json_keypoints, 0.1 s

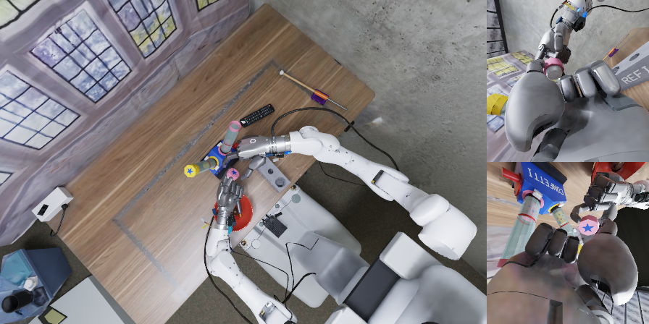R 502 3 211, -2 72 -70, -98 -14 -13, 67, tips -58 -122 237, -54 -204 238, -17 -140 135, 2 -140 134, 18 -144 125. L 496 21 200, 1 -71 70, 36 -65 -67, 41, tips -63 140 229, -62 193 229, -28 144 137, -6 147 132, 11 152 128. Camera 395 82 1123, 11 -13 -98, -74 -68 0
{"right": {"points": [503.7, -82.5, 294.9, 544.7, 9.7, 216.6, 459.0, -2.9, 205.6], "thumb": [-58.2, -121.9, 237.3], "index": [-54.1, -204.4, 237.7], "middle": [-16.7, -140.0, 135.4], "ring": [2.3, -140.3, 134.3], "little": [17.9, -144.4, 124.9]}, "left": {"points": [494.8, 106.6, 115.2, 506.6, 1.2, 179.2, 484.6, 41.3, 219.9], "thumb": [-63.2, 139.5, 229.0], "index": [-62.3, 192.6, 228.9], "middle": [-27.5, 143.7, 136.6], "ring": [-6.1, 147.5, 132.2], "little": [11.1, 152.0, 127.8]}}

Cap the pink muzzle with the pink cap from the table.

{"right": {"points": [502.7, -77.6, 290.6, 544.7, 14.9, 212.5, 456.2, 1.6, 201.2], "index": [-54.0, -204.1, 237.7], "ring": [2.3, -140.3, 134.5], "little": [17.9, -144.5, 124.8]}, "left": {"points": [494.8, 106.9, 115.5, 499.2, 15.0, 193.2, 492.0, 28.0, 206.5], "thumb": [-63.2, 139.5, 229.1], "little": [11.2, 151.8, 127.9]}}
